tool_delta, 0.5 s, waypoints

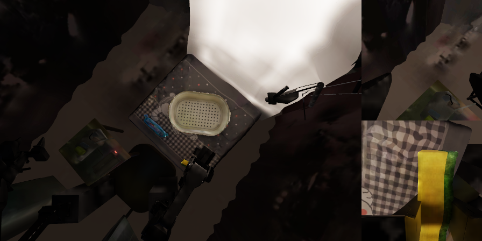R 52 1015 -98, 0 100 -1, -45 -1 -89, 19. L -602 847 23, 0 65 76, 100 0 0, 86. Camera 1119, 0 99 12, 100 0 0

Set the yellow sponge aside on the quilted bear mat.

R500500533500500500495 L500500500500500500500
